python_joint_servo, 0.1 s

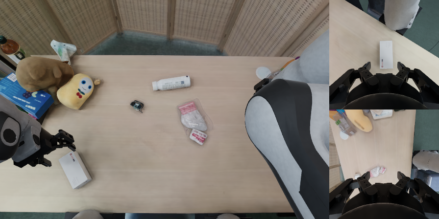R joints -1 -41 0 -153 1 113 45, 334 -253 310, 2 2 -100, -100 2 -2, 85. L joints -3 -17 30 -165 4 130 121, 247 343 109, -26 -22 -94, -59 81 -3, 85. Camera 164 -19 797, 36 1 -93, 3 -100 0
right.servo_j([-0.020, -0.714, 0.002, -2.678, 0.019, 1.978, 0.781])
right.gripper.move(0.085)
left.servo_j([-0.045, -0.301, 0.522, -2.874, 0.071, 2.273, 2.106])
left.gripper.move(0.085)

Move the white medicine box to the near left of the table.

left.servo_j([-0.009, -0.362, 0.506, -2.870, 0.120, 2.202, 2.060])
